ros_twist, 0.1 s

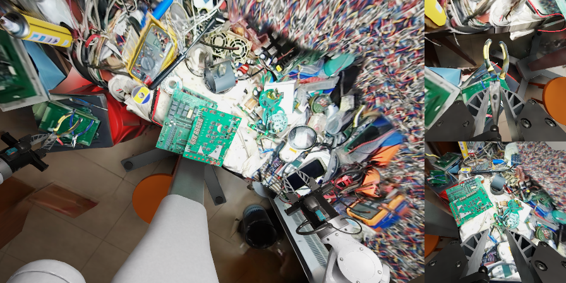R 260 -230 223, 30 54 -79, 90 -44 4, 30. L 9 484 95, 30 -14 -94, -39 -92 1, 20. Camera 414 100 770, -27 -15 -95, 42 -91 2

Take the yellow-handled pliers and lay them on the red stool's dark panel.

right_twist: {linear: {x: 0.003, y: -0.205, z: 0.021}, angular: {x: 0.14, y: -0.01, z: -0.53}}
right_gripper: {position: 0.030}
left_twist: {linear: {x: -0.144, y: 0.203, z: -0.129}, angular: {x: 0.12, y: 0.18, z: 0.83}}
left_gripper: {position: 0.000}
